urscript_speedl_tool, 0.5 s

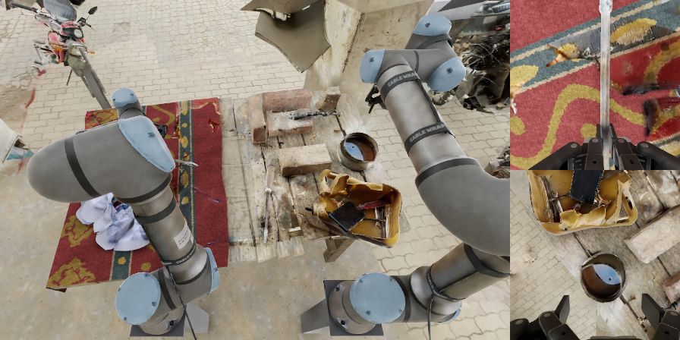R 440 679 657, 0 100 -1, -90 0 44, 87. L -411 922 666, 0 100 0, -22 0 -98, 11. Camera 990, 1 84 54, 100 -1 0

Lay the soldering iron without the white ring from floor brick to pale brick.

speedl(in_tool([0.000, 0.000, 0.000, 0.00, 0.00, 0.00]), a=5) # right
rq_move(0) # right
speedl(in_tool([0.000, 0.001, -0.040, 0.00, 0.00, 0.00]), a=5) # left
rq_move(253) # left
